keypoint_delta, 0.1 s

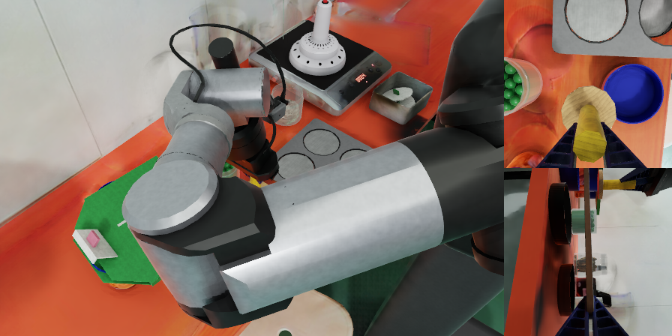R 315 723 620, -100 0 -7, 0 -100 1, 6. L 7 630 500, 20 94 28, 80 1 -60, 23. Camera 772, 0 77 64, 100 0 0

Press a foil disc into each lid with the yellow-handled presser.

R456497501514494433514506432 L500500500484500512516500488
